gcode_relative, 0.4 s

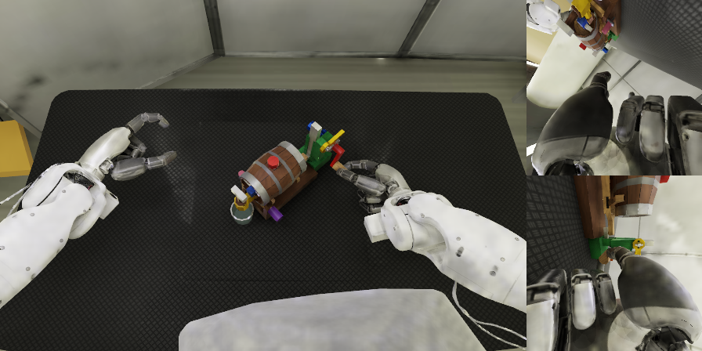R 530 -118 64, 41 83 -37, -48 54 69, 16, tips -37 -85 195, -35 -106 195, -18 -77 99, 1 -78 93, 19 -85 82. L 546 252 148, 29 -82 -49, 95 32 2, 60, tips -55 64 200, -54 135 201, -21 74 101, -1 77 95, 18 83 84. Camera 176 52 786, 42 0 -91, 1 -100 0

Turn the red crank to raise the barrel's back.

T1 G91 G1 X-8.5 Y9.6 Z7.4 A0.0 B0.0 C0.0 S0.0
T2 G91 G1 X0.0 Y0.0 Z0.0 A0.0 B0.0 C0.0 S62.8
